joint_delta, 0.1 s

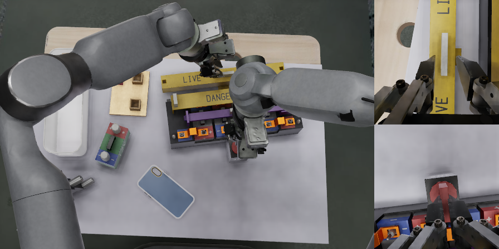R joints -128 -68 74 102 2 30 -49, 368 -79 103, -14 -2 -99, -16 99 0, 9. L joints 145 75 -84 -68 -73 24 34, 571 -27 77, 7 -41 -91, -99 -16 0, 25. Camera 108 43 1230, 26 1 -97, 4 -100 0

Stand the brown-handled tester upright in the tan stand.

R500500500500500500500491 L457429493405490508475501
